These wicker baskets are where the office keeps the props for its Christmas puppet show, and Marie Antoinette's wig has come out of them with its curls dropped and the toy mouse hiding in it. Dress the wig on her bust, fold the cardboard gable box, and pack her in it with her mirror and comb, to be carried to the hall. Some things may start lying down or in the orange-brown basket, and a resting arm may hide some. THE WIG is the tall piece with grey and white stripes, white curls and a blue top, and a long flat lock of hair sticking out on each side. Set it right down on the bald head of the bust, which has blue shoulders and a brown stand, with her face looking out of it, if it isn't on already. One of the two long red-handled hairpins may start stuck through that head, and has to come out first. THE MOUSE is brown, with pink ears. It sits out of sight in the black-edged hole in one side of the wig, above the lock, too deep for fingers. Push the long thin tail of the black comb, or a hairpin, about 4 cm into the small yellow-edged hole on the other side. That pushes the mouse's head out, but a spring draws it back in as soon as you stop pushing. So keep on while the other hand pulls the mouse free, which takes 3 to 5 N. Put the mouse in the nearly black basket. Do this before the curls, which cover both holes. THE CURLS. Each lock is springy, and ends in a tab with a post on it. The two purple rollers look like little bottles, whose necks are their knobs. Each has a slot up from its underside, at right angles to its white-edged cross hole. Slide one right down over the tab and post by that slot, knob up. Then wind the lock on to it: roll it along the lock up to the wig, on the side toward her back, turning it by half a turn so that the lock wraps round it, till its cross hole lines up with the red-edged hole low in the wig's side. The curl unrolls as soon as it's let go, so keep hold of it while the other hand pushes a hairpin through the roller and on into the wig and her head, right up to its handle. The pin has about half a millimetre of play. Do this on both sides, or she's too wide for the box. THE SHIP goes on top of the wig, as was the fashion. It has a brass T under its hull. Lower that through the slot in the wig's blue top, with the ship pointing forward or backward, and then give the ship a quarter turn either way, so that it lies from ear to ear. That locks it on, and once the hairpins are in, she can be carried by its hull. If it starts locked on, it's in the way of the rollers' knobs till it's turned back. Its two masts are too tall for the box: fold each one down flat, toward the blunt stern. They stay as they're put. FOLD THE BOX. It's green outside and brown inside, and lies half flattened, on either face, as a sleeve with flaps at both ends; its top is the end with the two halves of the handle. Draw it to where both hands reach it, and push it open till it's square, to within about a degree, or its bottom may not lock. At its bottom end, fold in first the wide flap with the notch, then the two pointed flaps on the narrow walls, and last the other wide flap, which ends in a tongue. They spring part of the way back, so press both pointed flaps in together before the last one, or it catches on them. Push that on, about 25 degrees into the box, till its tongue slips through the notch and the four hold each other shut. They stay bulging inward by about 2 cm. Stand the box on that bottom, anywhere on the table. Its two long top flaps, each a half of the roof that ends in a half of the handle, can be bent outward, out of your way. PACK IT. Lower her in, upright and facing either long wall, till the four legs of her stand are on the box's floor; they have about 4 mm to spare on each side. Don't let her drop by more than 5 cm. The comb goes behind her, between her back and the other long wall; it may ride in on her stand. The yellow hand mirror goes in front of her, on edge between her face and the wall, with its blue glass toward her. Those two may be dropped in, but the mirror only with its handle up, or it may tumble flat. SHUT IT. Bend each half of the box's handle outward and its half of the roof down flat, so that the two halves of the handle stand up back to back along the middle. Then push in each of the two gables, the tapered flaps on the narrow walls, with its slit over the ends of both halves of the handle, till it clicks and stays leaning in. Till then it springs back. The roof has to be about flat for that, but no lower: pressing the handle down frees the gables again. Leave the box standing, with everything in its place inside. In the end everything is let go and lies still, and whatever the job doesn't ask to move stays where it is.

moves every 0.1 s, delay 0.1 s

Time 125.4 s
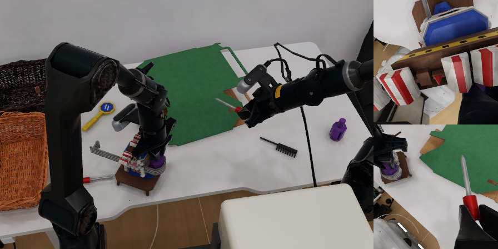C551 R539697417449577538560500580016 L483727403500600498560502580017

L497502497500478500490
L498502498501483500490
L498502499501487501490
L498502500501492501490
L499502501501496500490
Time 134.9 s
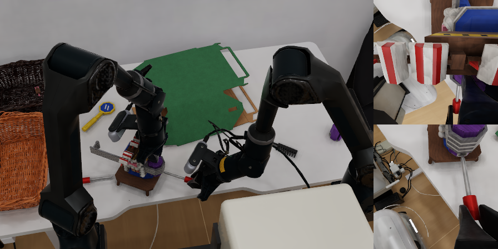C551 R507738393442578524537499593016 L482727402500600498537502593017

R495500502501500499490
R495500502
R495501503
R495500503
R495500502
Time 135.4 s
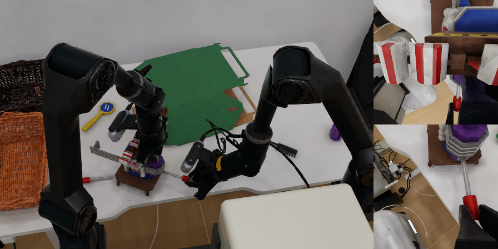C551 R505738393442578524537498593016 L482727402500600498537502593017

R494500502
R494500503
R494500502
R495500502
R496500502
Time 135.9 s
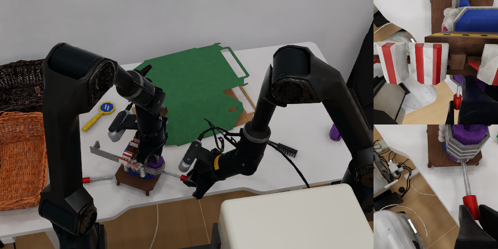C551 R505738394443579524537498593016 L482727402500600498537502593017

R496500501
R497500501
R497500502
R496500501
R496500501
R497500501
R496500501
R496500501
R496499501
R497500501
R497500501
R496500501
R497500501
R496500501
R496500501
R497500501
R497500501
R497500501
R497500501
R496500501
R497500502
R497499502
R498499501
R498499501
R495500503500501500490 L500499501
R492501504
R489501505
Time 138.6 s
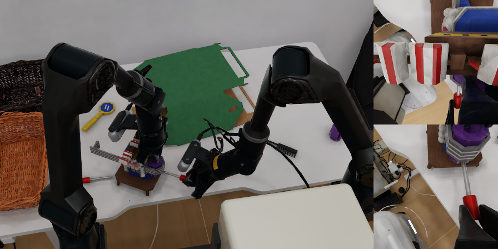C551 R504738394443579524537498593016 L482727402500600498537502593017

R490501505501500501490
R491500505501500502490
R491500505501499503490
R491499505
R491498505
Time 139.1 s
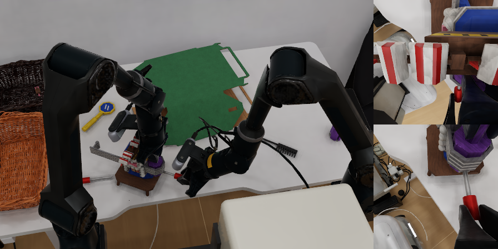C551 R500739396442578524537498593016 L482726402500600498537502593017

R491497504500501500490
R491496503500502499490
R491496503499502499490
R493496503499502499490
R493497503
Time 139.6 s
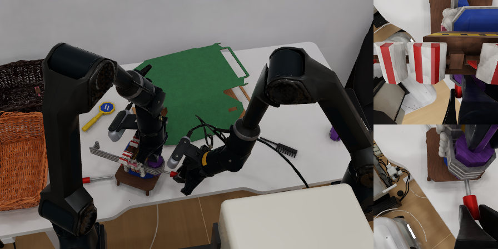C551 R498738397443579525537497593016 L482726402500600498537501593017

R493497503500501501490
R492498503
R492498503500500503490 L502499500
R492497503500500503490 L502499500
R492497502500500503490 L502499500
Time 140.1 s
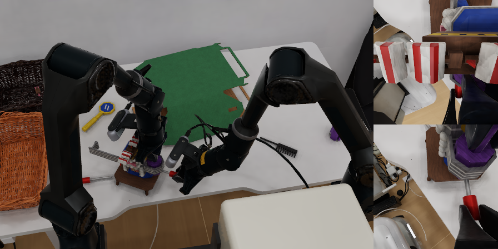C551 R497739397444579525537497593016 L482726403500600499537501593017

R492497502 L502499500
R492497502 L502500499
R492497502 L502500500
R492497502 L502499500
R492497502 L502499500
R492497502 L502500499
R492497502 L502500500
R492497502 L502499500
R492497502 L502499500
R492497502 L502500500
R493497502 L502500500
R493497502 L502499500
R493497502 L502499500
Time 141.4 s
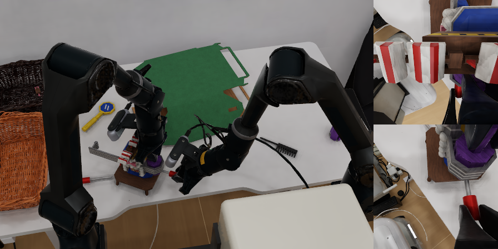C551 R497739398444579524538498593016 L482726403500600499537501593017

R494497502 L502500500
R494497502 L502500500
R495497502 L502500500
R496497501 L502500499
R497497500
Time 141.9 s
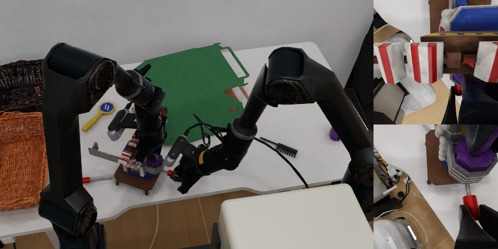C551 R496739398443579525538498593016 L482726403500600499537501593017

R497497500
R498497501
R498498501
R498498501
R498497500
R498497500
R498498500
R498498501
R498498501
R500499501500501501490 L500500500
R502501501
R501501501500501500514 L500499501
R501501501500501500512
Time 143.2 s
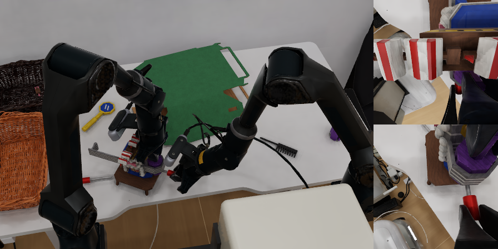C551 R496739398443578525538498593016 L482726403500600499537501593017

R508502498503500506510
R516505494505500512500
R523508491506501516500
R527510488506500517500
R519506489504499512500
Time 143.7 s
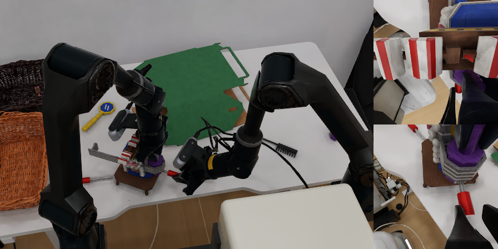C551 R499739399433568531540498592027 L482726403500600499537501593017

R512502492502499506500
R507501494500499501487
R506503494499499499487
R507505494499499498492
R507505494
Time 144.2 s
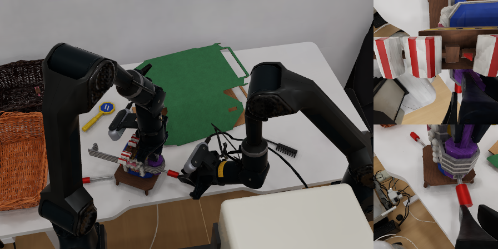C551 R500739398427560533540498591015 L482726403500600499537501593017

R507505494499498498500
R508505494499498497500
R508505494499499497485
R508505495499499497485
R508505495
R508505495
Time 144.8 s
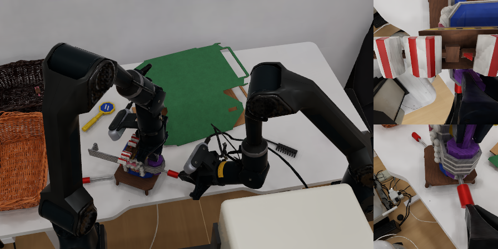C551 R500739398427559533540499592000 L482726403500600499537501593017

R508505496
R508505495
R502504498
R497503499499500498500
R494503501
R490502503500500499500
R488500504
R487499505
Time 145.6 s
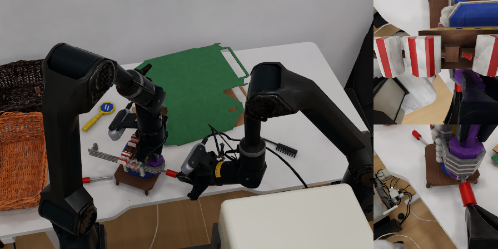C551 R498740398427561532539499592000 L482726403500600498537501593017

R487499506
R488499506500500500500
R492499505
R494498505 L502500500
R495497504 L503500500501500500514
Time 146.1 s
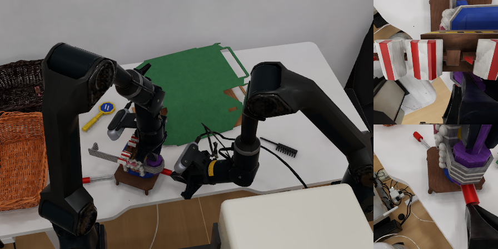C551 R495740398428562531539499592000 L481726403500600498536502593017

R495497503 L503500500
R495497503 L503500499500500500496
R495497503 L501500500500500500488
R496497503 L500500500500500500494
R496497502
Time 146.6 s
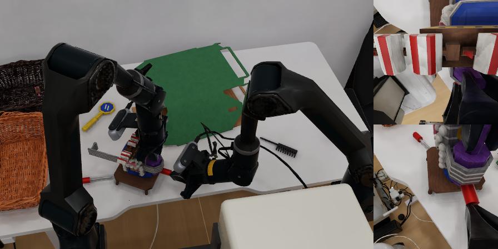C551 R495740399428562531539499592000 L482726403500600498537502593017

R496497502
R496497502
R496497502 L501500500500500500517
R496497503 L501500500500500500517
R497497502 L500500500500500500509
R498498502
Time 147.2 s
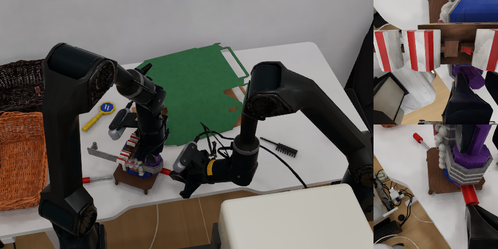C551 R494740399427561531539499592000 L482726403500600499537501593033

R498499501
R498499501
R498499501 L497496499
R499499501 L494492500
L493477500
L492465500
L494470499
L493468499
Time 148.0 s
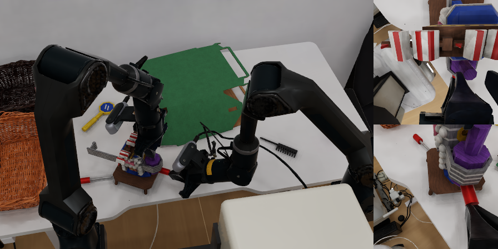C551 R494740399427561531539499592000 L481719404500600499537501593033

L493467499
L492466500
L487474502
L483484503
L482491503
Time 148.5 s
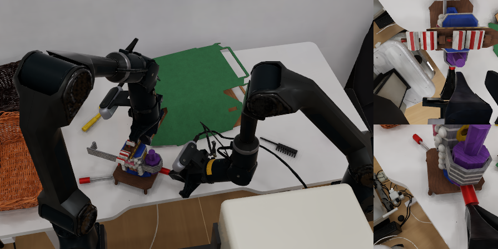C551 R494740399427561531539499592000 L479708405500600499537501593033

L484493503
L487494503
L489494503
L490495502
L490495502
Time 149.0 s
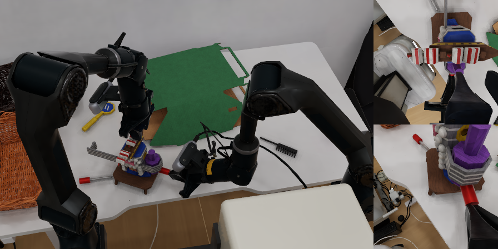C551 R494740399427561531539499592000 L473706406500600499537501593033

L490495502
L492495501
L495496500
L497497500
L498498500
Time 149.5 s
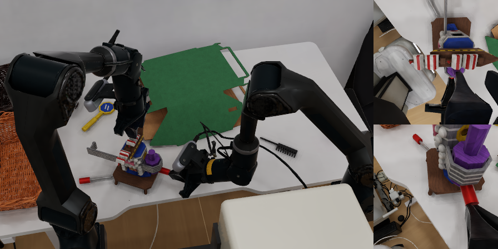C551 R494740399427561531539499592000 L471705407500600499537501593033

L498497500
L498498499
L498498499
L498498499
L498498499
L498498499
L498498499
L498498499
L499499499
L499499500
hold
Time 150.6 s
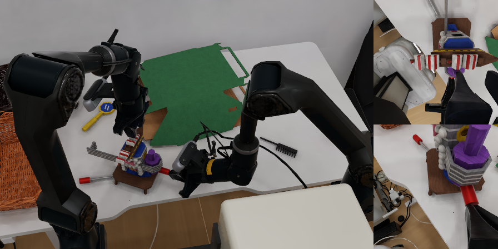C551 R494740399427561532539499592000 L471705407500600498536502593033

hold
R514496497500500498514 L500500500500506500500
R529492495501499495505 L500501500500512500500
R538490493501499494500 L499502500500515500500
R546496499502498487500 L499503500500517500500
R550502506503497482506 L499503499500519500500
R544505509503497482506 L500504500500516500500
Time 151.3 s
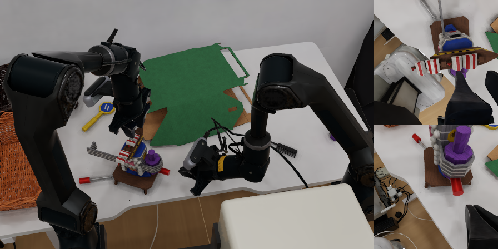C551 R502735399429562532537494593001 L470705407500600498551502586033

R546508509503496480507 L500504500500516500505
R550509508502495478505 L499505499500517500505
R549508507502495479500 L499505499500516500500
R552508507500496479505 L499506499500516500500
R554508507500496479505 L498507499500516500500
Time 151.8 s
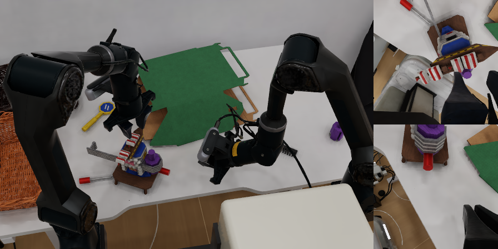C551 R516733406441573535531481593006 L470705407500600498570502572037

R556508507499496478500 L498507499500517500500
R557508507498496478505 L498508498499517500500
R558507506497496479500 L498508497499516500500
R557506505497497480500 L499508497499516500500
R545507499496497484500 L499508497499512501500
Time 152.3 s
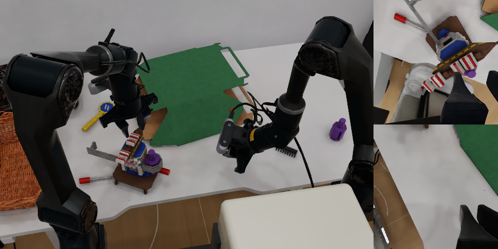C551 R533732413456583535522472594014 L469705408500600499584501554037

R545507498495498485500 L499509497499512501505
R548506500494499484500 L499509497499513501505
R554505502494499483500 L499509497499515500500
R544506497494498486500 L499509497499512500500
R544506496493499487508 L499509497499512500500
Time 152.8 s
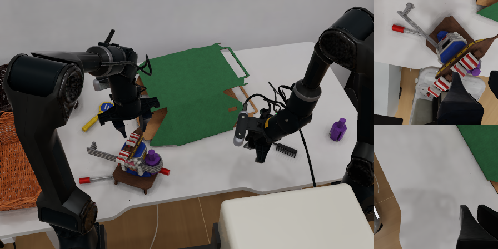C551 R548731419469589534516469594014 L469705408500600499592500538042

R547506497492500487508 L499509497499513501500
R552505499491501486505 L498509497499515501500
R542505494491500488500 L499508497499512501500
R540505494491500489500 L499509497499512500500
R542503498490500489500 L498509497499513500500
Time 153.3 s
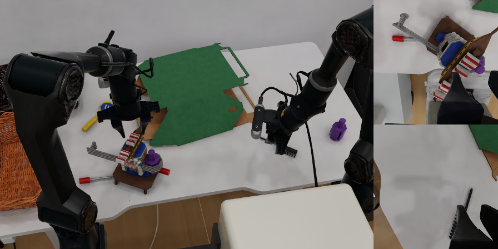C551 R563731424481593531513471595022 L469706408500600499598500522042

R546502502490501489500 L498509497500516500500
R534502498491500492500 L499508497499512501500
R534502497491500493508 L499508497499511501505
R538501498490500493508 L499508497499512500505
R544500501489501492500 L499508498500515500500
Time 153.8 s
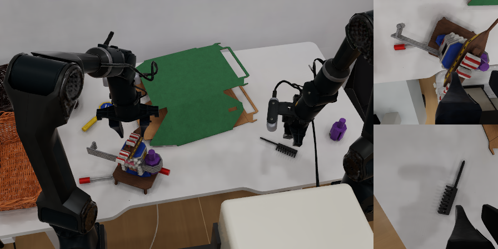C551 R576730429491596526512475596027 L469707407500600499600500505045

R533501496490500495500 L499508498500512500500
R532501496489500496505 L499509498499512501500
R534501497489500496505 L499509497499513501500
R539501499488500496500 L498509497499515501500
R529503493488500497500 L499508498500512500500
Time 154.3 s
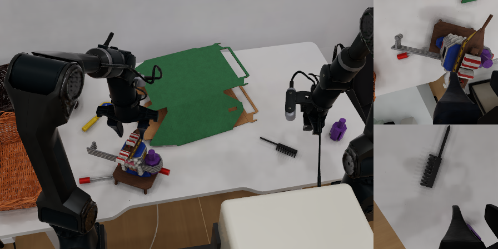C551 R591729435498598521511479597033 L468708407500600500599500487046

R530504492487498498500 L499508497499511500500
R532504493486497498500 L499508497499510500500
R536503495486496498500 L499508497499510500500
R527504493487497499500 L499508497499508500500
R522504491488496500508 L499508497499506501500
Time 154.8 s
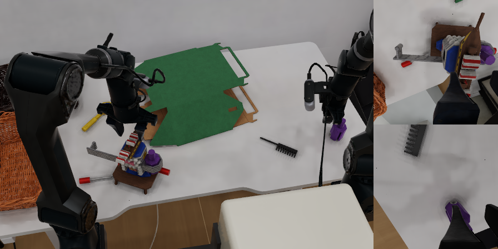C551 R606728441501599514509486599033 L468708408500600500596500472046

R519504489489496501508 L499507497499504501500
R517504489489497502505 L499507497
R513504488490498502500 L499507497
R509504488490498502500 L499507497499502500500
R505504487491499502500 L499507497
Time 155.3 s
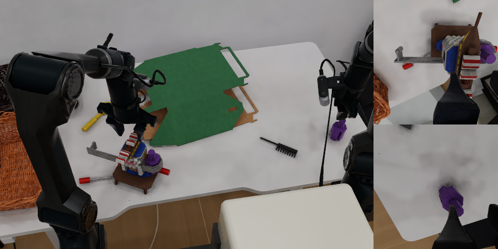C551 R615727444502599510504490599041 L468708408500600500595500468046

R504505486491499502500 L499507497499502501500
R503505486491499502500 L499507497
R503505486491499502500 L500507497
R503505486491499502500 L500507497499502500500
R501505485492499502500 L500507497
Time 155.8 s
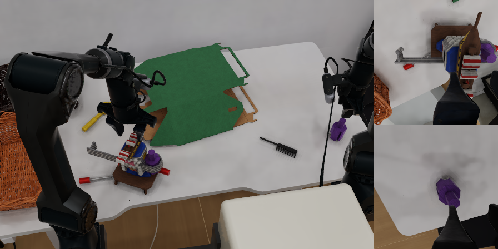C551 R618727445502600508502492600041 L468708408500600500594500467046

R498505484492499503500 L499507497
R496505483492500503500 L499507497
R495505483492500503500 L499507497
R494505484493501503500 L500507497
R494505484493501503500 L500507497
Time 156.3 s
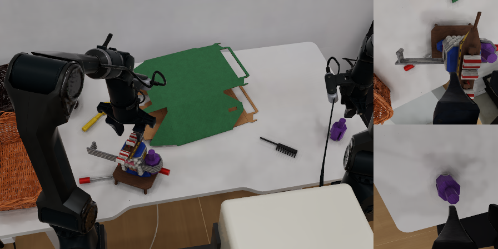C551 R620727445503600507501493600041 L468709408500600501594500465046

R494505484493501503500 L500505498
R494505484493501503500 L500504498
R494505484493501503500 L500504498
R494505484493501503500 L500504498
R494505484493501503500 L500504498
R494505484493501503500 L500504498
R494505484493501503500 L500503499
R494505484493501503500 L500502499
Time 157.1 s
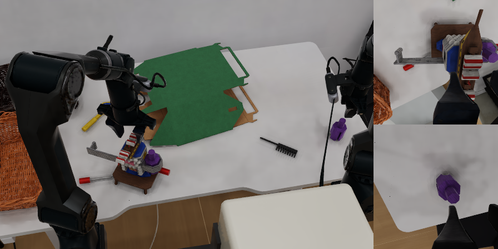C551 R620727445502600506500494600041 L468710407500600500594500465046

R494505486494501502500
R495504490496501501500
R497503493497501501500
R497503494
R497502494
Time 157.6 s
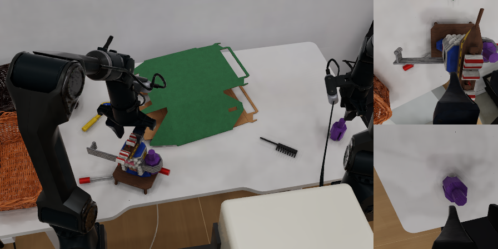C551 R619727443501600502501498600041 L468710407500600500594500465046

R497502495
R498502496
R498502496
R498502496
R498501496
R498501496
R498501496
R498511496 L501508502
R499519497499501500500 L502514504
R499522497 L502517505500499500500
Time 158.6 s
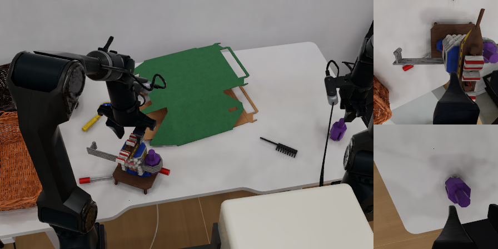C551 R619729442500600500501500600041 L468711407500600499594500465046

R499520499 L501516503
R499516500 L501514502
R499513501 L500512501
R499509500 L500508501
R498508500 L500504501
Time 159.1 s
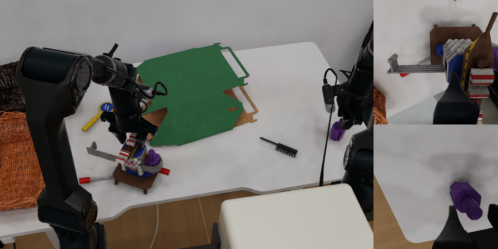C551 R619736441500600499502501600041 L468717408500600499594499465046

R498509500
R498510500
R498510499
R498506499
R498504499
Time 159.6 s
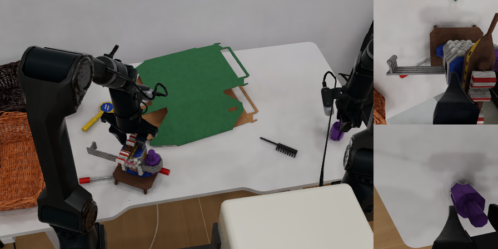C551 R619739441500600499503501600041 L469718408500600499594499465046

R498502499 L500500500500499500460
R498502499 L500500500500499500460
R498502499 L500500500500500500467
R498502499 L500500500500500500475
R498502499 L500500500500500500475
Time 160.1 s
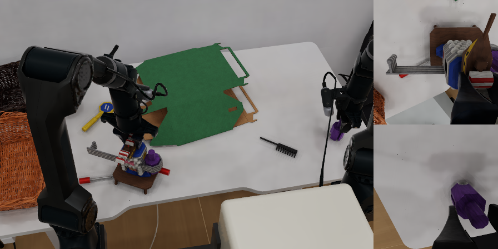C551 R619739441500600500503500600041 L469718408500600499594499466026

R498501499 L500500500500500500475
R498500500500501500460 L500500500500508501490
R499500500500501500460 L500500500500516501490
R499500500500501500472 L500500500500524501490
R500500500500500500483 L500500500500528501490
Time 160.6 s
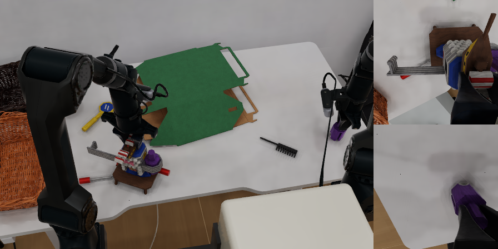C551 R619739441500600500503500600017 L469718408500600499591499459026

R500500500500500500483 L500499501501528501490
R499500500500500500483 L500499501500528501490
L499499501500528501490
L499499501500529501490
L500499502500529501490
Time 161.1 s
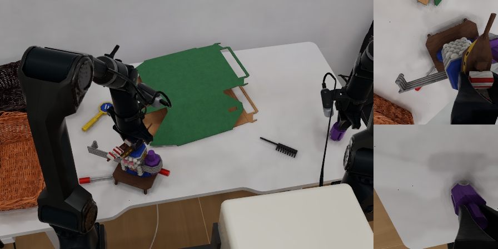C551 R619739441500600500503500600017 L469718408501600500572499430026

L500499502501529501490
L500499502501528501490
L500499502501528501490
L499499502500528501490
L499499502500529501490
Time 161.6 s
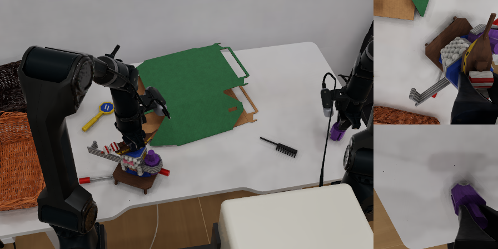C551 R619739441500600500503500600017 L469718408501600500543499410026

L500499502500529501490
L500499503501529501490
L500499503501528501490
L500499503501528501490
L500499503500529501490
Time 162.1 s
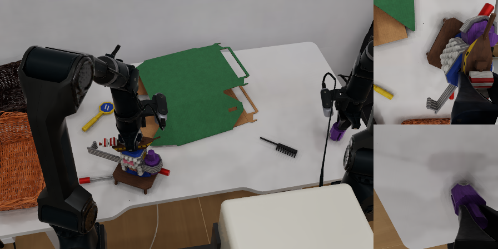C551 R619739441500600500503500600017 L469718408501600500509500400026

L500499502500529502490
L500499503501527502490
L500499503501524501490
L500499504501519501490
L500499503501515501490
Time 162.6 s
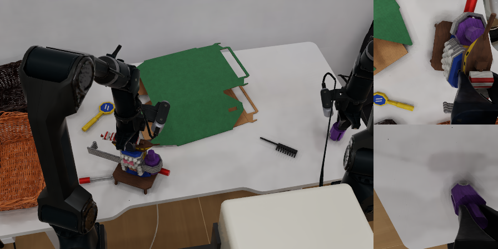C551 R619739441500600500503500600017 L469718407501600500477500403026

L500499503501510501490
L500499503501507501490
L500499503500505501490
L500499503500504501490
L500499503501504501490
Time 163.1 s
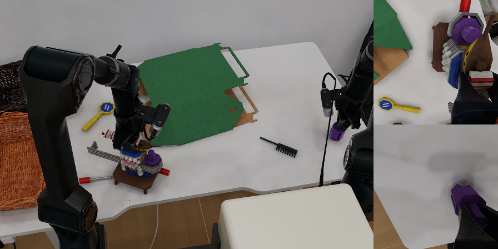C551 R619739441500600500503500600017 L469718407501600499470500405026

L500499504501504501490
L500499504501503501490
L500499503501503501490
L500499503501503501490
L500499503501504501490
L500499503500504501490
L500499502500503501490
L500499503501503501490
L500499504501503501490
L500499503501503501490
L500499503501503501490
L500499503501503501490
L500499503501503501490
L500499502500503501490
L500499502500503501490
L500499503500503501490
L500499504501503501490
L500499504501503501490
L500499504501503501490
L500499503501503501490
R500485500 L501492505502503501490
R500470500 L502485507503503500490
R500462500 L502481508503502500490
R500472500 L509477511504498499490
R501484500 L518474513505495498490
